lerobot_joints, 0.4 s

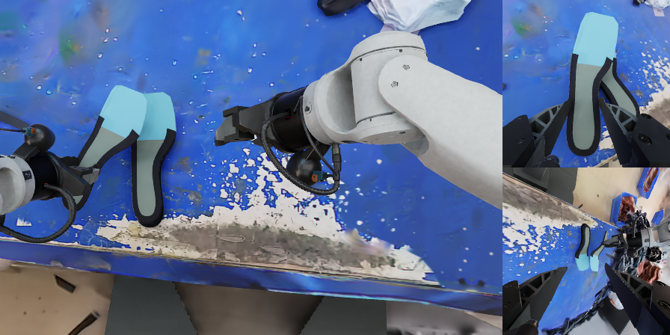R joints -31 -43 16 -109 -36 -39 45, 370 23 245, 6 62 -78, -21 78 59, 70. L joints 104 -28 -73 -102 -63 37 -2, 372 291 75, 43 -29 -85, -30 -94 17, 50. Camera 110 -10 927, 31 2 -95, 6 -100 0
{"right_j1.pos": -30.7, "right_j2.pos": -42.9, "right_j3.pos": 16.2, "right_j4.pos": -109.5, "right_j5.pos": -35.5, "right_j6.pos": -38.5, "right_j7.pos": 45.2, "right_grip.pos": 85, "left_j1.pos": 103.5, "left_j2.pos": -27.7, "left_j3.pos": -72.7, "left_j4.pos": -101.8, "left_j5.pos": -63.2, "left_j6.pos": 37.4, "left_j7.pos": -2.1, "left_grip.pos": 60}

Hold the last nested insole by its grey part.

{"right_j1.pos": -30.7, "right_j2.pos": -42.9, "right_j3.pos": 16.2, "right_j4.pos": -109.5, "right_j5.pos": -35.5, "right_j6.pos": -38.5, "right_j7.pos": 45.2, "right_grip.pos": 85, "left_j1.pos": 99.2, "left_j2.pos": -21.8, "left_j3.pos": -68.5, "left_j4.pos": -105.5, "left_j5.pos": -55.3, "left_j6.pos": 33.7, "left_j7.pos": -17.8, "left_grip.pos": 7}
